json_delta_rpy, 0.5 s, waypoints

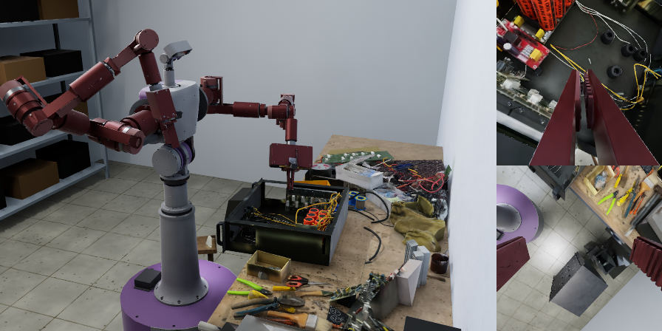R 262 -470 413, 26 -1 -97, 64 -75 18, 92. L 522 -48 139, 15 -51 -85, -86 -49 14, 3. Camera 946 -1676 835, -32 88 -34, 94 34 0

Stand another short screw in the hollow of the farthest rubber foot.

{"right": {"position": {"x": 0.0, "y": -0.1, "z": -0.2}, "grip": 0.99}, "left": {"position": {"x": -5.9, "y": -111.8, "z": -80.0}, "rotation": {"roll": -4.5, "pitch": -6.0, "yaw": -6.2}, "grip": 0.00}}
